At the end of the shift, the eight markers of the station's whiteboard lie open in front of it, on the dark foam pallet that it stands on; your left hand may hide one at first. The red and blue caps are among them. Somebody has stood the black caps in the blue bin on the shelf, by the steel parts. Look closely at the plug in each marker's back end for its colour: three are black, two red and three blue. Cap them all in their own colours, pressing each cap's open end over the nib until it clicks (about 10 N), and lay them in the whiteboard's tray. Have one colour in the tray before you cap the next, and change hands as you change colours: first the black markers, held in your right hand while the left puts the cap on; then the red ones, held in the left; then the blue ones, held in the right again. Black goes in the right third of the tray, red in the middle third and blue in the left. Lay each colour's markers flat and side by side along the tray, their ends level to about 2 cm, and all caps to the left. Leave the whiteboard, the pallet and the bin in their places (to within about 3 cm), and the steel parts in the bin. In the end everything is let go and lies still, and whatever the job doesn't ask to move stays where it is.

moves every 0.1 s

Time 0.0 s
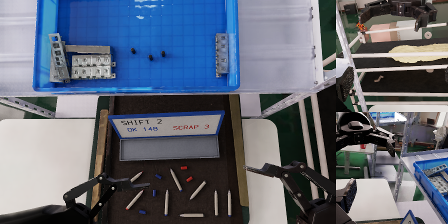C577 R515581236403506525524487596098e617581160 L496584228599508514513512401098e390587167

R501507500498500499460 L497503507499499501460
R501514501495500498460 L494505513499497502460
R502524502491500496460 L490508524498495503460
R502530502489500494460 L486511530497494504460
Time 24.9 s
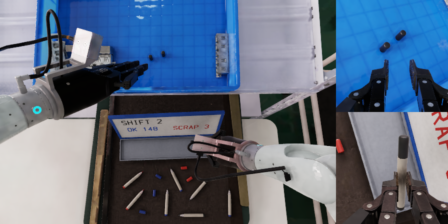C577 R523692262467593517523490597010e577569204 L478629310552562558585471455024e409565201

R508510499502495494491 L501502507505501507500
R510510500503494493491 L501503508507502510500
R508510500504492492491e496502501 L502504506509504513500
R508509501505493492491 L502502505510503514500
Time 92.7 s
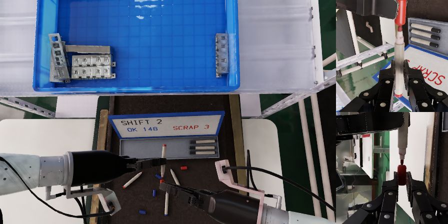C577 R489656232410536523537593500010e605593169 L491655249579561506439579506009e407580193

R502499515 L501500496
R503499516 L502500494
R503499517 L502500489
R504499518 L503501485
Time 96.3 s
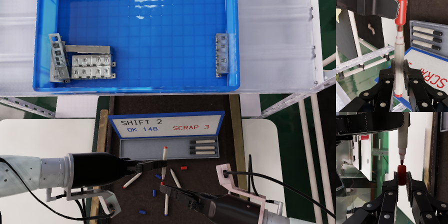C577 R489656230410537525538593500010e607592166 L492655247580560505439579507009e406579193

R499499498 L499500502
R499499498 L499500502
R499499498 L499500502e501496503
R499499498 L499500502e501496503
R499499499 L498500502
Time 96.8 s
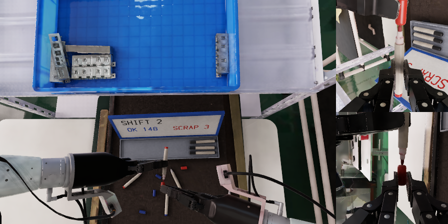C577 R489656230410537525538593500010e608592166 L492655247580560505440579507009e406579193

L498500502
R499500498 L499501501
R499500498 L499501501
hold
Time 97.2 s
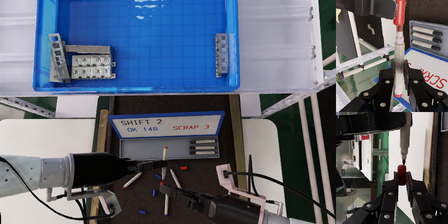C577 R489656230410536525537593500010e607592166 L492655247580560505439579507009e406579193

hold
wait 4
R501501500
R501501501
R501501502
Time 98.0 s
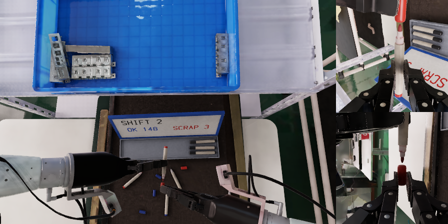C577 R489656230410536525537593499010e607593166 L492655247580560505439579507009e406578193

R501500502
R501499502
R501499503
R500499503
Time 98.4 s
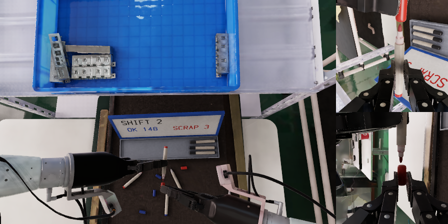C577 R489657230410536525537593499010e607593166 L492655247580560505439579507009e406578193

R500499503
R500499502
hold
hold
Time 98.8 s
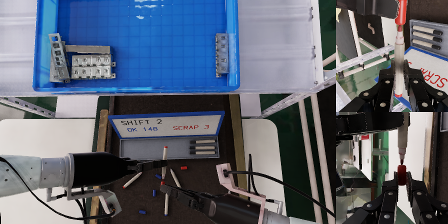C577 R489656231410536525537593500010e607593166 L492655248580560505439579507009e406578193

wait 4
R500500502
R500500504
R501499505
R501500507
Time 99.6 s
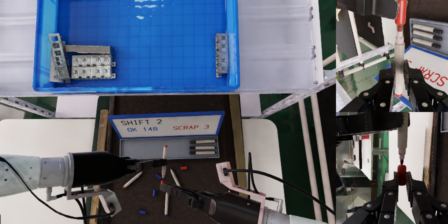C577 R489656231410536524537593500010e606593167 L492655248580560506439579507009e405578193

R501500509
R501500512 L500500498
R502499514 L501500496
R503499515 L502500494
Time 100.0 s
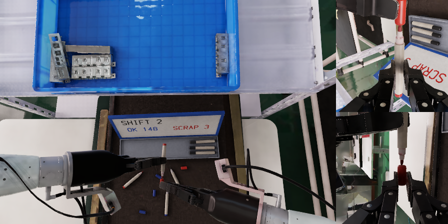C577 R489656233410536523537593500010e605593169 L491655249579561507439579507009e405578193

R504500516 L502500489
R504500517 L502501485
R505500520501503500491 L503501482498503500492
R506500520501504500491 L504501483498503500492
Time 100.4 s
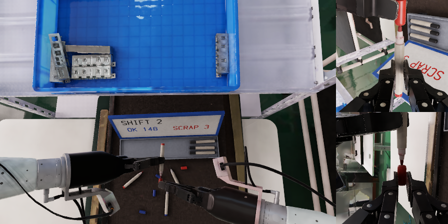C577 R488656233409535521536593500010e603593171 L490655249579561509438578507009e403578191

R507500520501504499491 L506501484498503499492
R508500520501504499491 L506501484497503499492
R508500520501504499491 L506502484497503499492
R508500520501505499491 L506501483497503499492
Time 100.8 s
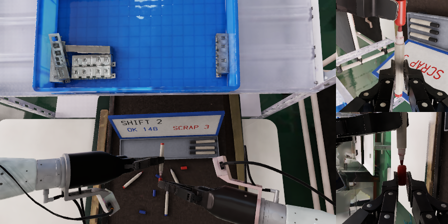C577 R488656233409535521536593500010e603593172 L490655250579561509438578507009e403578191

R508500519502505499491 L506501483497504499492
R508500519502504499491 L506502483497504499492
R508500520501504499491 L507502483497503499492
R508500520501505499491 L506501484498503499492
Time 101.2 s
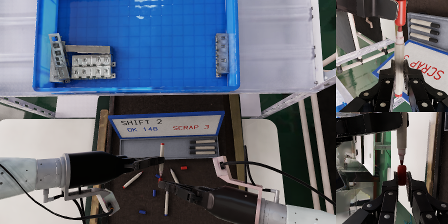C577 R488656233409535521536593500010e603593172 L490655250579561509439579507009e403578191

R508500520502505499491 L506502483498503500492
R508501519502505499491 L506502483497503500492
R508500520501505499491 L506502484497504499492
R508500520501504499491 L506502484497504499492
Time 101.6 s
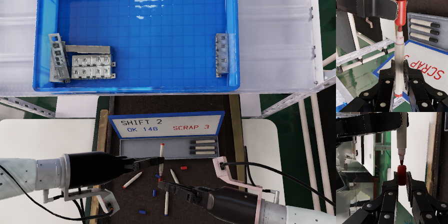C577 R488656233409535521536593500010e603593171 L490655250579561509439579507009e403578191

R508500520501504499491 L506502484497503499492
R500500500500500500491 L500500500500500500492
hold
R501500502
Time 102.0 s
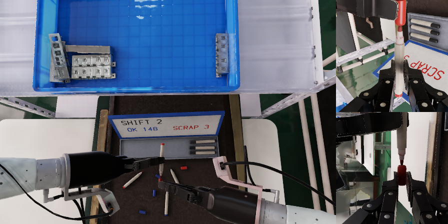C577 R488656233409535520536593500010e603593171 L490655250579561509439579507009e403578191

R501500503
R501500503
R504501505501503499491 L504501495498502500492
R508501507502505498491 L508503492497503499492
R507502503501505499491 L508503493498503499492
R505501500501503499491 L505502494
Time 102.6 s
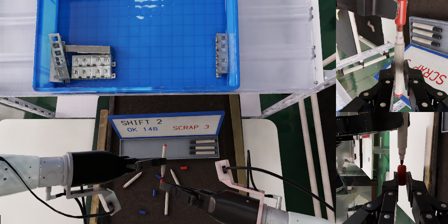C577 R489656232410536524537593500010e606593168 L492655249580560506440579507009e406578193

R502500499 L502501495
R502500498 L501500497
R501501496 L501501498
R501501495
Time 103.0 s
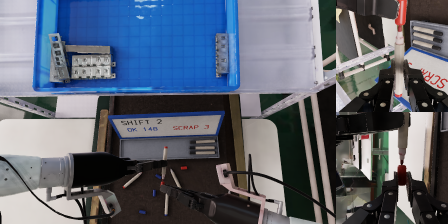C577 R489656230410536525538593500010e607593166 L492655247580560505440580507009e406579194

R500501496
R500500497
R500500498 L499500502
R500501498 L499500502
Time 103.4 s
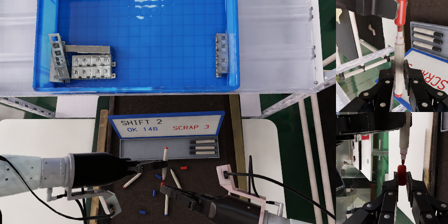C577 R489656230410536526538593500010e608593166 L492655247580560504440580507009e406579194

R500501498 L499500502
R500501498
R500501498
R500501498
hold
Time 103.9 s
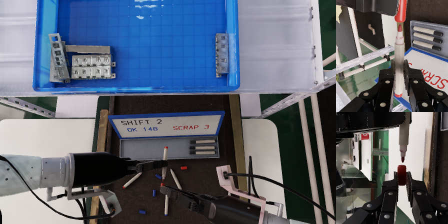C577 R489656230410536525538593500010e608593165 L492655247580560505440580507009e406579194

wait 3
R500500502
R501500504
R500500503
R499499502
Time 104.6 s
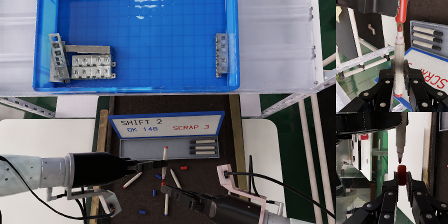C577 R490657230410537525538593499010e607593166 L492655247580560505440579507009e406579194

R499498501
R500499502
R500499502
R499498502
R499498501
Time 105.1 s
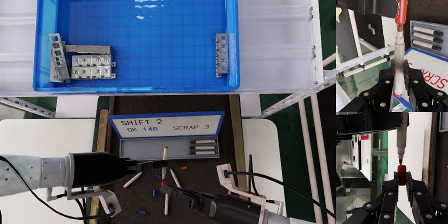C577 R490656231410537525538593500010e607593166 L492655247580560505440580507009e406579193

hold
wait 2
R501499495501499500491 L501497499502500500492
R502499489504498500491 L502494498505501499492
R504498486508495498491 L504489496512503497492
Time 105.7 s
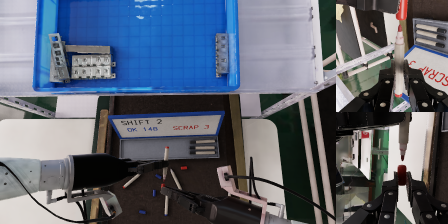C577 R490656228410536525538592505010e608592165 L493653247581559507441580513009e403579190

R505498486511494497491 L505485494516504495492
R506495492513493496491 L505485491516504495492
R507497492512493495491 L504487491516503495492
R507495496512493495491 L505485491516504495492
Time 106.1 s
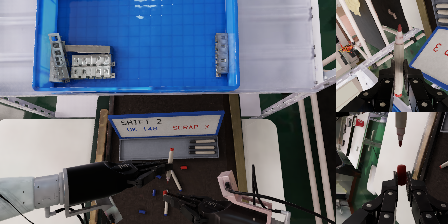C577 R492654225410537522542587525010e610591163 L497645245586549516449578537009e396583180

R507495499512494495491 L504488490514504495492
R504496500508496496491 L503493493509502497492
R504497500506497497491 L503496495506501497492
R504498500506497496491 L504493496508502497492
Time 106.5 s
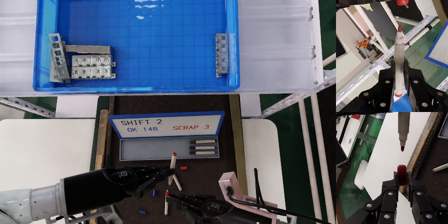C577 R494653225411539522545582536010e612589163 L498642244588543519454574549009e393585175

R503499499504498497491 L503495497505501498492
R502499500522490495491 L501499497
R502501500540481491491
R500502498545479490491
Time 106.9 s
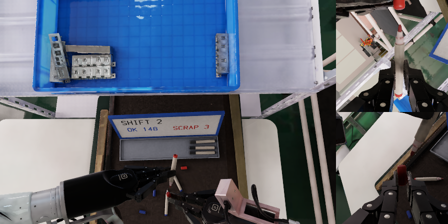C577 R495652225411541521544560567010e612589162 L498641243589541520455573552009e393586173

R499502498546479490491
R499502497546478490491
R500501498546478490491
R501501498546479490491
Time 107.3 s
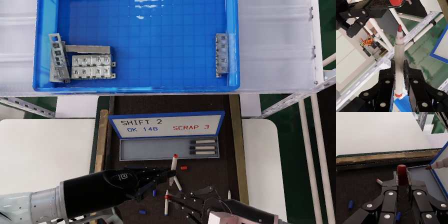C577 R495652226411540521520494598010e610593160 L498641243589540520455573552009e393586173

R500502498546479490491
R499502497546478490491
R500502498546478490491
R501502498545479490491
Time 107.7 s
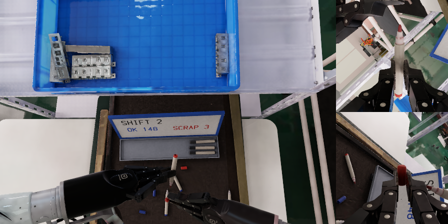C577 R495652226411541520481426564010e608597157 L498641243589540520456573552009e393586173

R500502498545479490491
R500501498546478490491
R500501498546478490491
R500502499545479490491
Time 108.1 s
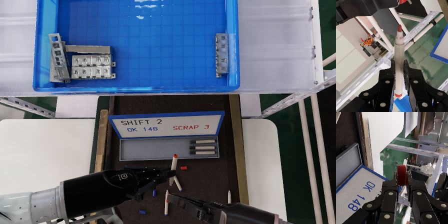C577 R495652227411541520457410493010e606600157 L498641243589540520456573552009e393586173

R500502498545479490491
R500500501525488495491
R501498503506497499491e495504502
R501497506
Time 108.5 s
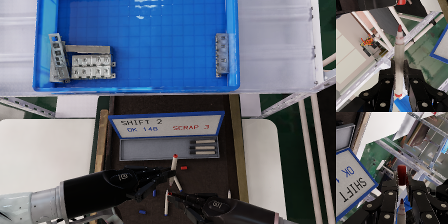C577 R495651227411541520454421460010e604602156 L498641243589540520456573552009e393586173

R501497505
R501498504
R501498505
R501499503
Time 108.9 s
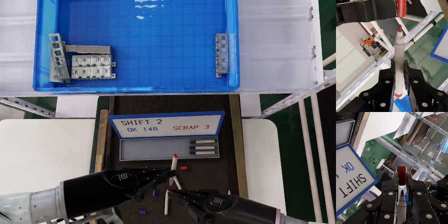C577 R495650230411541520454421460010e603602158 L498641243589540520456573552009e393586173

hold
hold
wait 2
R500499501
R499498504
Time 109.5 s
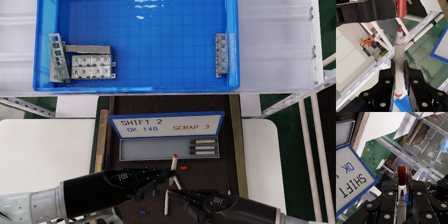C577 R495650230411541520454421460010e603602159 L498641243589540520456573552009e393586173

R500498504
R500499502
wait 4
R500500501
R500499502
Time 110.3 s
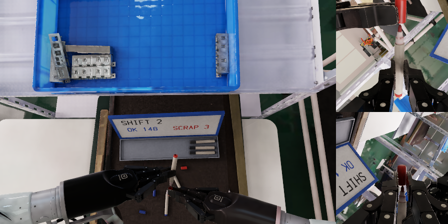C577 R495649231411541520454421460010e603601160 L498641243589540520456573552009e393586173

R501498503
R501498503
R501498505
R501497506
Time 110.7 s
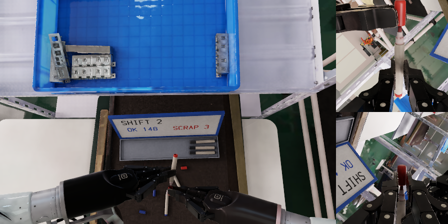C577 R495648232411541520454421460010e603601161 L499640243589540520456573552009e393586173

R502496508
R502496508
R502496508 L499501499
R502497508 L499502498
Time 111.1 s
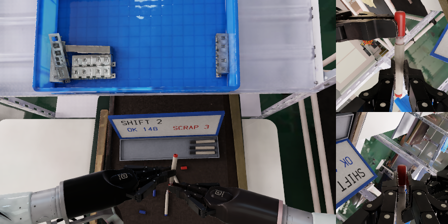C577 R495647234411542519454421460010e602600163 L499640243589540520456573552009e393586173

R502497507 L499502498
R502497508 L499504495
R502497507 L499504493
R503495510 L499505491
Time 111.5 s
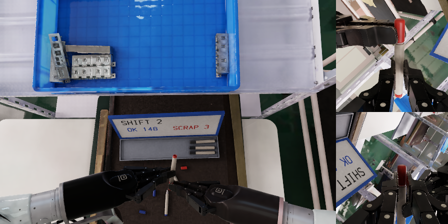C577 R496646235411542518454420460010e602599165 L498641242589540521456573552009e392587172

R503495510 L499505492
R503496511 L499506493
R503496511 L499506493
R503496511 L499506493
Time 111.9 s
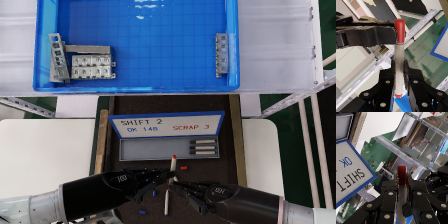C577 R496646234411542518455420460010e602599165 L498640242589539521456573553009e392587171

R503496511 L500505493
R503496511 L500505493
R503496511 L499506493
R503496511 L500506493
R503496511 L500506493
R503496511 L500506493
R503496511 L500506493
R503496511 L500506493
R503496511 L500506493
R503496511 L500506494
R502499506501502500515 L500503498
R501502500501502500515 L501500503
R507502494501502500512 L503497508
R511504482 L505490519501500500492
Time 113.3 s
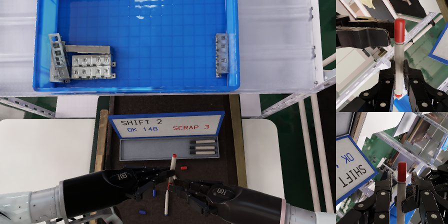C577 R497646234411542521454421460023e603600163 L498641244589541520455573552009e393586174

R514514488503498497500 L503507518505501505492
R513527492507496493500 L501525515508503509492
R509528494506496493500 L501526510507503508492
R504530499506496493500 L502525509507502507492
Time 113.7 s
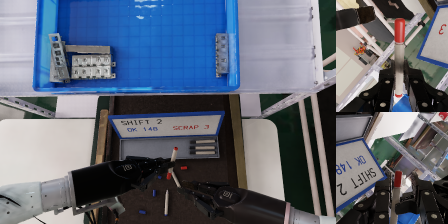C577 R502654233414547521449429451023e604600161 L498649249585548521450562560009e396587177

R501535503507495492500 L501530508508502509492
R500536504507495491500 L501534505507503509492
R501534504507495492500 L502533505507504509492
R502536504508494491500 L501534508507504509492
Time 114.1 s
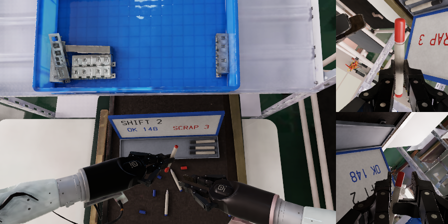C577 R503668236419555521445442440023e600602164 L497663251579557523445548569009e399589179

R503536503507494491500 L501532508506504509492
R502535503507493492500 L501533509506504509492
R503537503507493491500 L502532510507504510492
R503534502506494492500 L502529509506504509492
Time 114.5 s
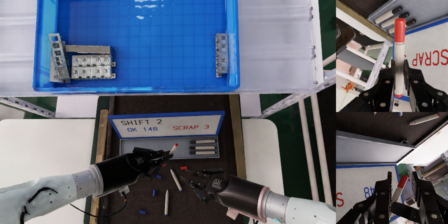C577 R505683239425563521444456430023e595604167 L495677254571566524444533576009e403592182

R503531501508492491500 L503526508508506511492
R504532502509491488500 L502528510509507513492
R503528502510490487500 L504522509509508514492
R502524501510488487500 L505517508508509514492
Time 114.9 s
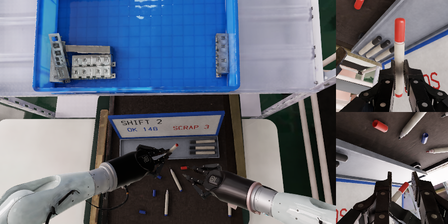C577 R507694240434572521448475419023e591605170 L494690256560576526446514583009e407592186

R501520500509488487500 L507511508509510514492e514498514
R499517500509488487500 L506510508509510514492e515499514
R498513499509487488500 L508507504507511514492
R498510498508486488500 L508504503506511514492
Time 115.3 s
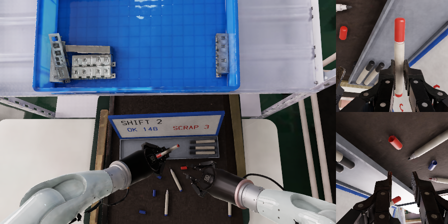C577 R508701241444580520459495409023e588604174 L493696258545585527457494590009e413591191

R499508499508486487500 L508499506506511514492
R498507498508486487500 L508500504506512514492
R498507497507486487500 L508500503505512515492
R499507497506486487500 L508501503504512515492
